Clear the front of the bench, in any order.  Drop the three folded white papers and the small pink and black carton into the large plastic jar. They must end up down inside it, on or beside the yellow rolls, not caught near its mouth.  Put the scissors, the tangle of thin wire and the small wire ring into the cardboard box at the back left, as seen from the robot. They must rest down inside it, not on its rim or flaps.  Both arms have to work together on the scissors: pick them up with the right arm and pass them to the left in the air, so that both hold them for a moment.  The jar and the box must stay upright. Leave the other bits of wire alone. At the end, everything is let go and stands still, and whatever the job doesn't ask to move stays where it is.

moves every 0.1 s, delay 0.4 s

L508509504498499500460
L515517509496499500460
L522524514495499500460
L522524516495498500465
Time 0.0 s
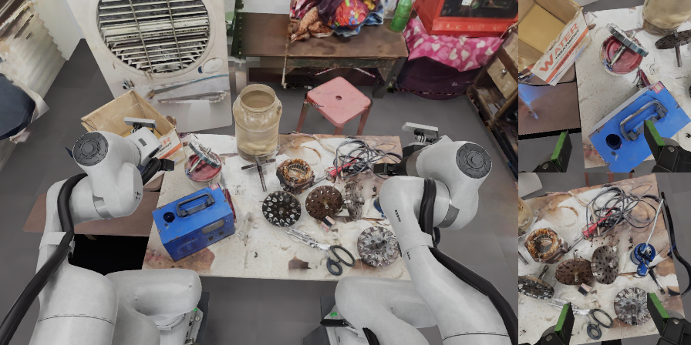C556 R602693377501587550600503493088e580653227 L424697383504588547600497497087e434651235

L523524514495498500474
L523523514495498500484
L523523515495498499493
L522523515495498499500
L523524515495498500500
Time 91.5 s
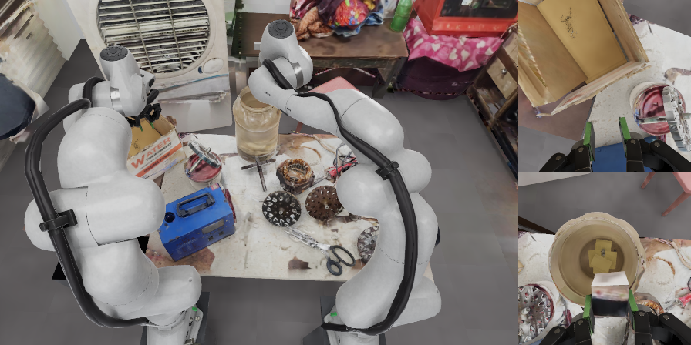C556 R508699467493594533598501518041e569644339 L404713437494599516592499539034e430627311

R495497507501498500490
R495497506
R496497506
R496497506
R497497503
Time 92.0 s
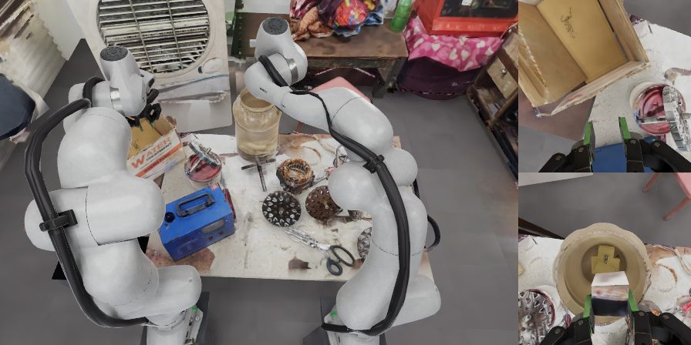C556 R506701472493594533598500521041e567649344 L404713437494599516592499539034e430627311

R498496500
R500495499
R500496499
R499496499
R499496499
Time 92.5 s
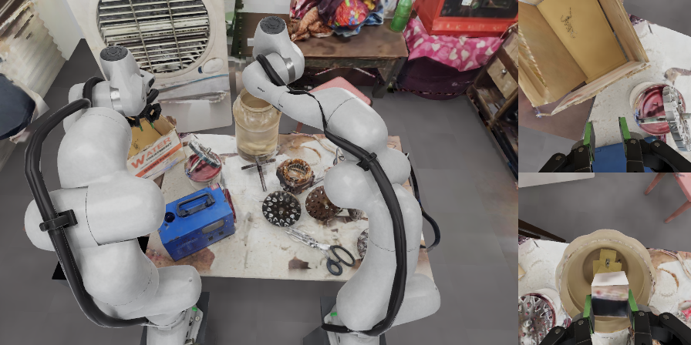C556 R504701474493594533598500521041e565652347 L404713437494599516592499539034e430627311

R499497499
hold
hold
hold
R500499499500499500522
R500499499500499500522
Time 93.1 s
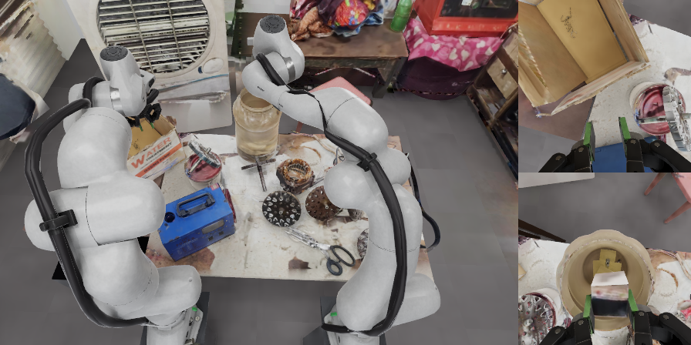C556 R504700474493594533598500521041e565652346 L404713437494599516592499539034e430627311

R500499500500500500522
R500500500500500500514
R500500500500500500505
hold
hold
hold
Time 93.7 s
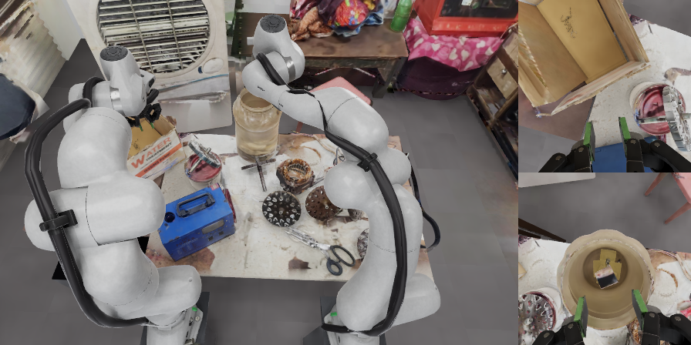C556 R504700474493594533598500522063e565651346 L404713437494599516592499539034e430627311

hold
hold
hold
hold
hold
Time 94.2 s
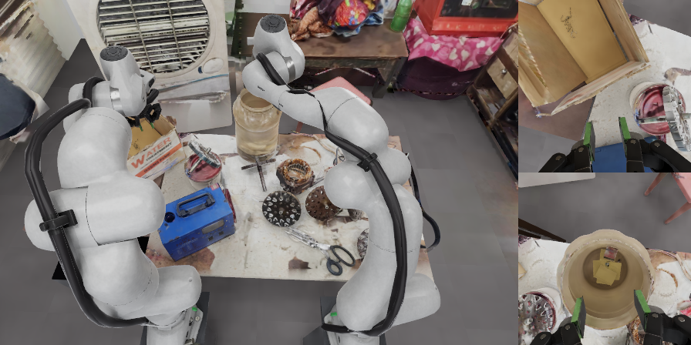C556 R504700474493594533598500522062e565651346 L404713437494599516592499539034e430627311

R504504489500500500506
R508507478500500500506
R513510468
R514510466
R513512467
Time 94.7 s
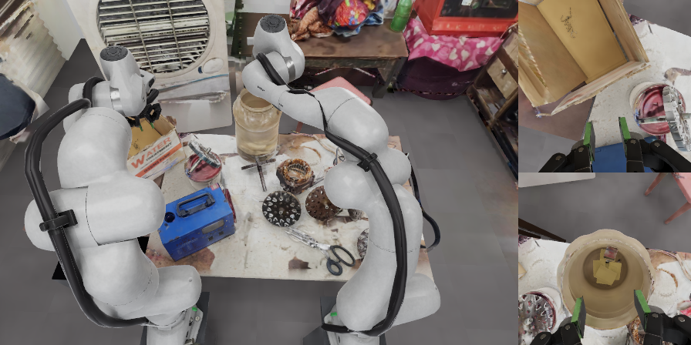C556 R505700473493594533598500522064e566649343 L404713437494599516592499539034e430627311

R512513468
R513514468
R513515469
R513516470498496499500
R513516470497492498500
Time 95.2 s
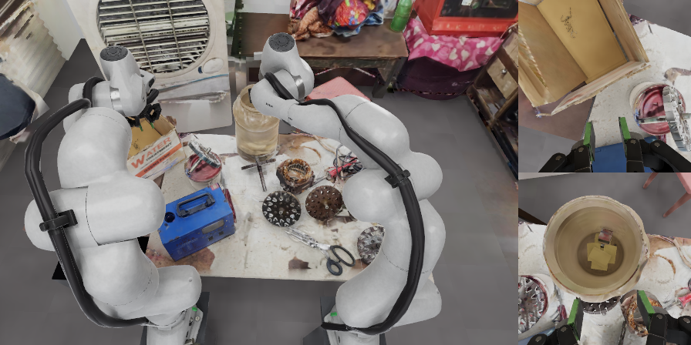C556 R511706457493594533598500522068e572637330 L404713437494599516592499539034e430627311

R513516471496492498500
R514517471496492498500
R513518471496492497500
R513518473496492498500
R513518473497492498500
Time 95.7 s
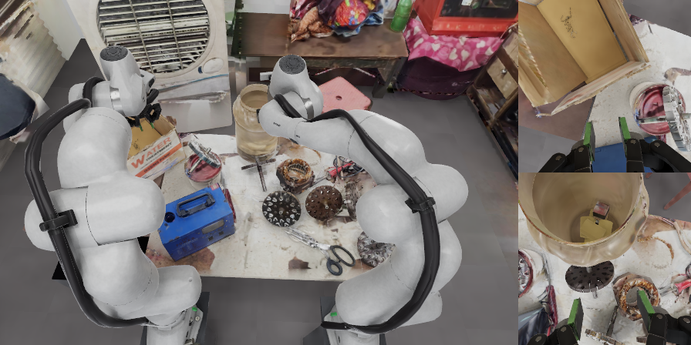C556 R519714442493596529595498530068e574631317 L404713437494599516592499539034e430627311

R513519473497492498500
R514520474497493497500
R513520474496492497500
R514519475496492498500
R514519474496492498500
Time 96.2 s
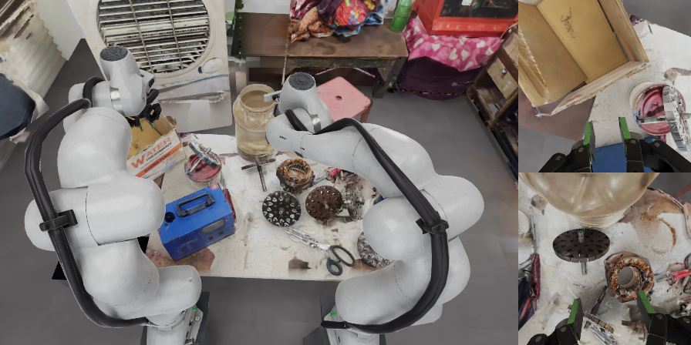C556 R526724427495598521589495545068e575628309 L404713437494599516592499539034e430627311

R514520474496492497500
R513520474496492497500
R513520475497492498500
R514519474497491498500
R514520473496491498500
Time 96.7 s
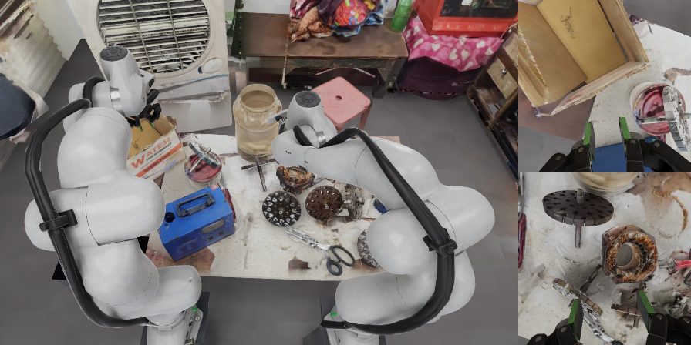C556 R533735414498599512581494558068e576626302 L404713437494599516592499539034e430627311

R513520474496492497500
R513520475497493497500
R513520474497492497500
R514519475497492498500
R514519476497493498500
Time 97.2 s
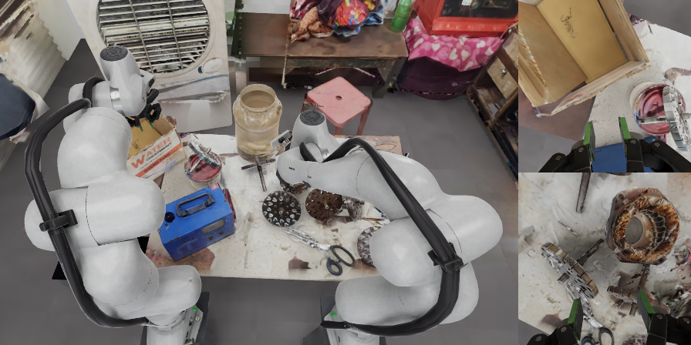C556 R541746400502600505570495571068e576626297 L404713437494599516592499539034e430627311

R513520475497493498500
R513520474497492497500
R513519475497492497500
R514519475496492497500
R513520474496492497500
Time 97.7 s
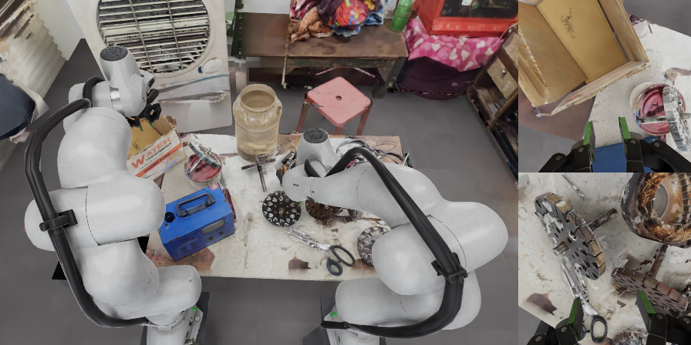C556 R548757387506600499559497580068e576625294 L404713437494599516592499539034e430627311

R513520474498495498500
R512520475
R513519475501499500500
R513519475
R511517477
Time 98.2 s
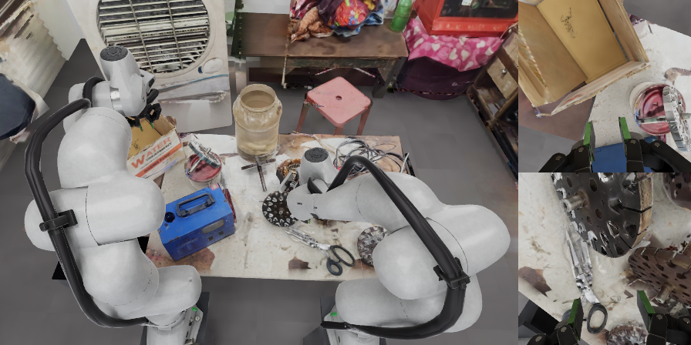C556 R555767373512599493548500588068e576625293 L404713437494599516592499539034e430627311

R509515480
R506511485
R504506491
R503505493
R503505493
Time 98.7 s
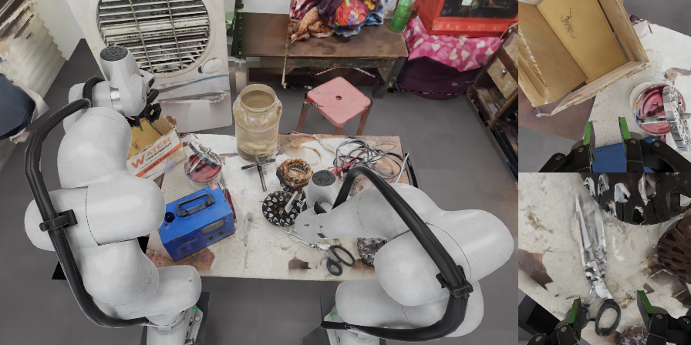C556 R561777361512599493547500588068e576625291 L404713437494599516592499539034e430627311

R504506492
R503505494
R502504495
R502504496
R503504495
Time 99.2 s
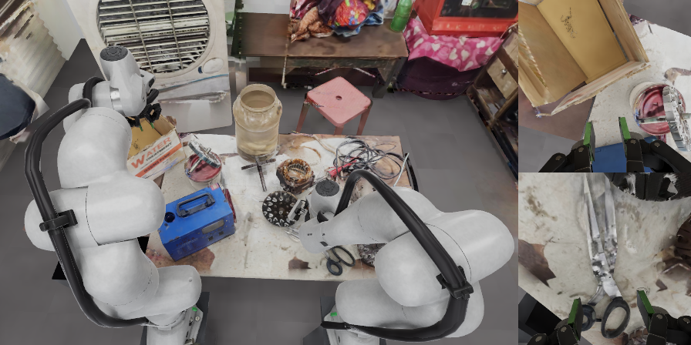C556 R563780356512599494547500588068e576625291 L404713437494599516592499539034e430627311

R503504496
R502503498
hold
hold
hold
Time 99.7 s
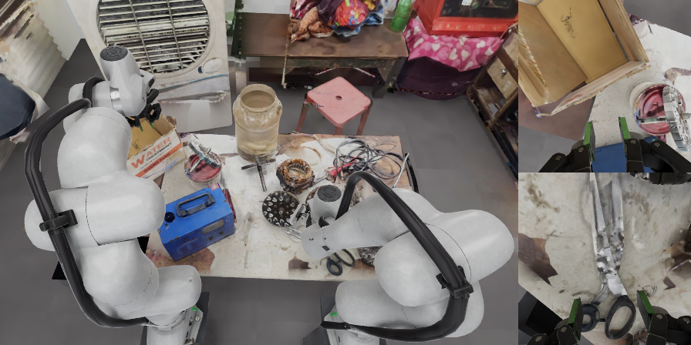C556 R565782354512599494547500588068e576625291 L404713437494599516592499539034e430627311

hold
hold
hold
hold
hold
R501508500
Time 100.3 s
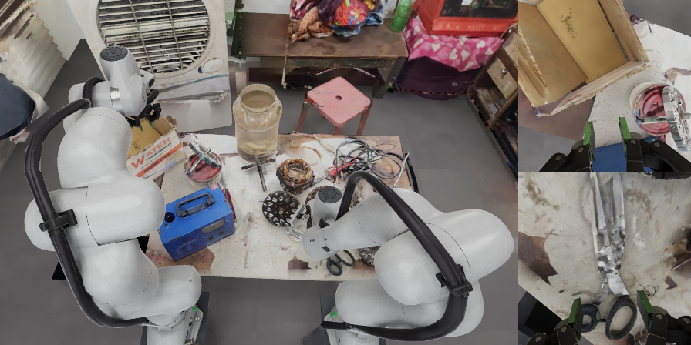C556 R565783354512599494547500588068e576625293 L404713437494599516592499539034e430627311

R502515501
R501518501
R500511502
R500507500
R501507499
R501509499
R501507500
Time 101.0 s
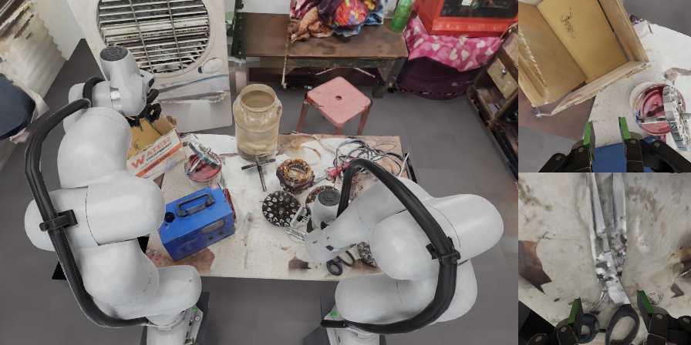C556 R565788354512599494547500588068e577626301 L404713437494599516592499539034e430627311

R500505500
R500505500
R501505500
R501504501
hold
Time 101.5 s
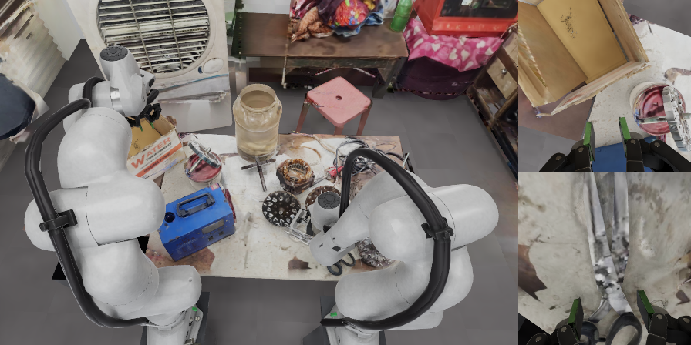C556 R566792354512599494547500588068e578627308 L404713437494599516592499539034e430627311

hold
hold
hold
R500499500500500500460
R500499500500500500460
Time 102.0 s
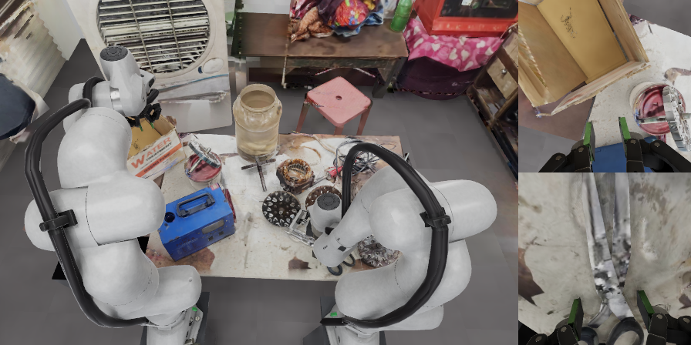C556 R566793354512599494547500588068e579628311 L404713437494599516592499539034e430627311

R500499500500500500460
R500499499500500500460
R500499499500500500460
R500500500500500500460
R500500501500500499460
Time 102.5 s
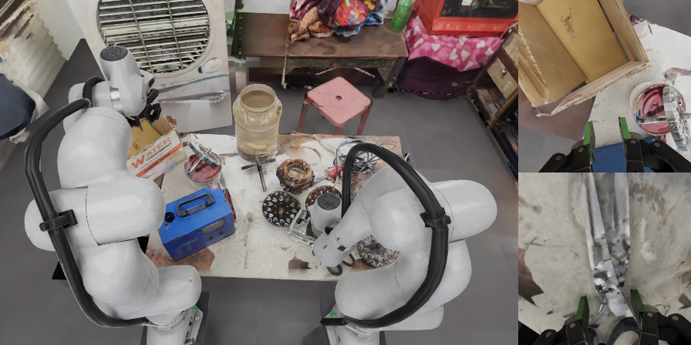C556 R566793354512599494547500588051e579628311 L404713437494599516592499539034e430627311

hold
hold
hold
hold
hold
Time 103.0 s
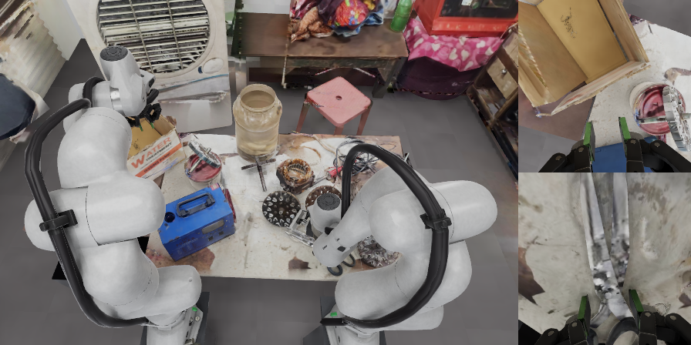C556 R566793354513599494547499588051e579628311 L404713437494599516592499539034e430627311

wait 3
R499499499500496500490 L500500500500500500540
R498498499500492500490 L500500500500500500540
R496496498500487500490 L500500500500500500540
R496494498500484500490 L500500500500500500540
R496483499500488500490 L500500500500500500531
R496473501500493500490 L500500500500500500522
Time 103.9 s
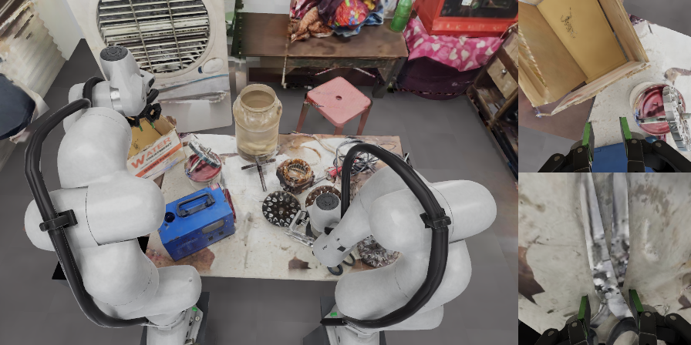C556 R565793354513599494542500591051e579628309 L404713437494599516592499539045e430627311

R494464504500497500490 L500500500500500500513
R493463505
R496470507
R495473508496505506490 L512500494502502494500
R491475507493509512490 L523499489503504489500
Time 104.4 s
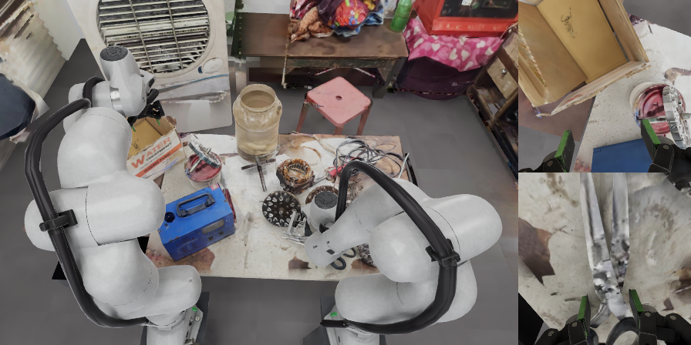C556 R562783354514599497525499597051e576626296 L404713437494599516592499539085e430626310

R491478508491509516490 L531499484503506485500
R491482506491508516490 L532499484503506484500
R492486504491508515490 L534500484503506483500
R491486506491509515490 L532499483503506483500
R490486507492509515490 L532498483503506484500
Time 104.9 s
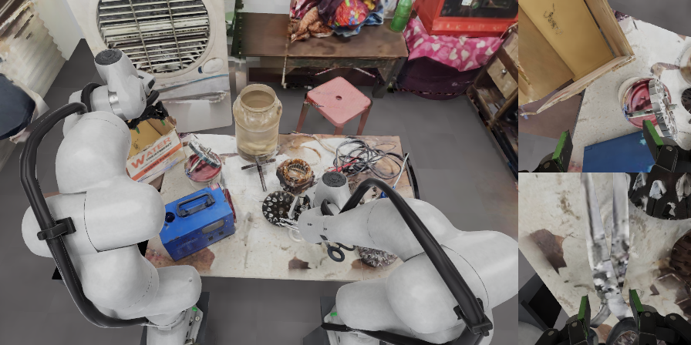C556 R559769359499599488534511593051e580625282 L411712434507598519593486534085e431626306

R490487506492508516490 L532498484503506484500
R491488505492508516490 L533499484504506484500
R492488506491509516490 L533499483504506483500
R492488507492509515490 L532499484503505483500
R491488506492509515490 L532498484503506483500
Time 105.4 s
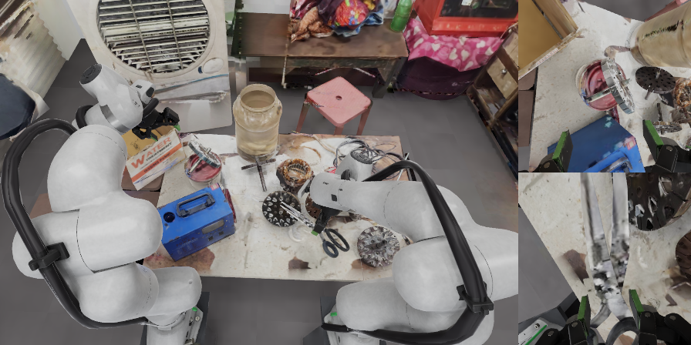C556 R555763362471592475543536583051e584625287 L429711426538590522588457522085e431625298

R490487506492509516490 L532498484503506485500
R492487507492509516490 L532498483503505486500
R488481513493508514490 L529498485502504488500
R481474517494506512490 L525498488502503489500
R479472517495505511490 L520499490502503490500
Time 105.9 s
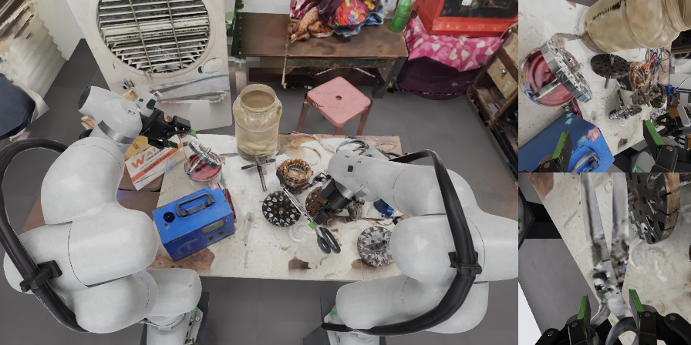C556 R551757364443576469544560567051e585625296 L446710418565573522573432509085e430625293

R481474517495506510490 L519499490502503491500
R481475517495506510490 L519499490502503491500
R479472519495506510490 L520499490502503491500
R485479513496504507490 L514500493501502493500
R485481513496504508490 L514499492501502493500
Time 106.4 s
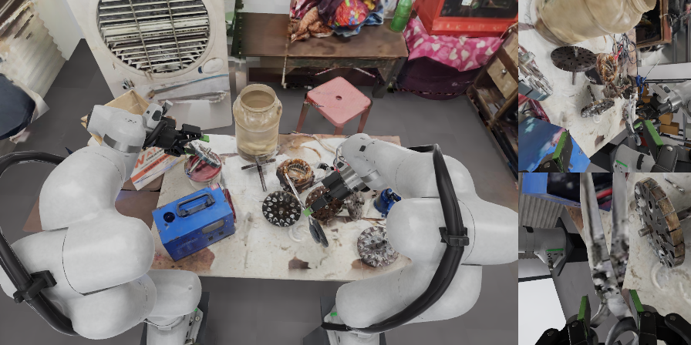C556 R544746371426559469538575554051e586626303 L459709412579558520559419502085e429625290

R481476515495506510490 L519498491502503490500
R479473519495506511490 L522500489502504489500
R481475518495506510490 L520501490502504490500
R479474518494506511490 L520498491502504490500
R478473519495507512490 L521499490502503489500
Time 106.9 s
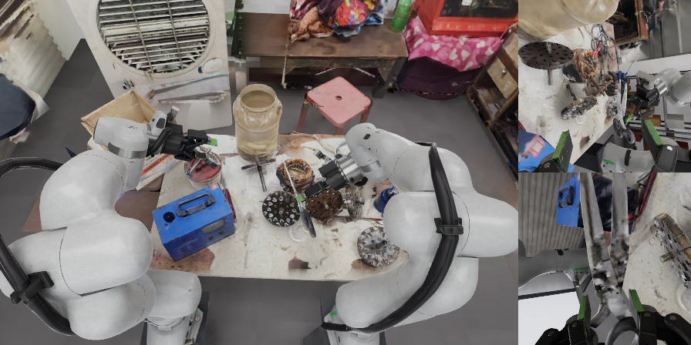C556 R535735379415545472530585543051e585627307 L469708407588544517545411496085e429625291

R478472519495506511490 L520501490501503490500
R478473519495506510490 L520500490501503491500
R478472519495506510490 L520499491501503492500
R484481514497504507490 L513500494501502494500
R485481513497504507490 L513500494501502494500
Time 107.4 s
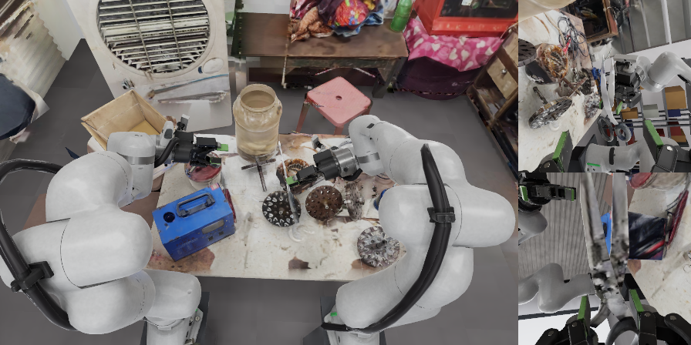C556 R525722388406526479519593531051e585628311 L480708402596526512527404490085e428625294

R483477515496505508490 L514499493501502493500
R482476516496505509490 L517500492501502493500
R485482512497503507490 L513501494501502494500
R491487509498502505490 L508500496501501496500
R494492505499501503490 L508501496501501496500
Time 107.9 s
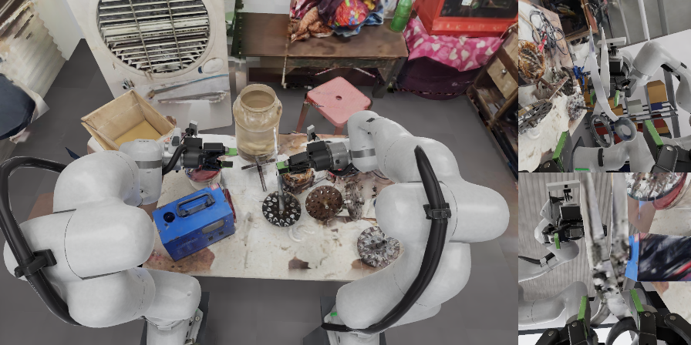C556 R516712396402512486508597522051e583628312 L488706398599513508514402486085e429625297

R496493503 L510500495500501496500
R497494502500501502490 L511501495500502496500
R497494502 L509501497
R497495502 L507500498500501497500
R497495502499501502490 L507500497
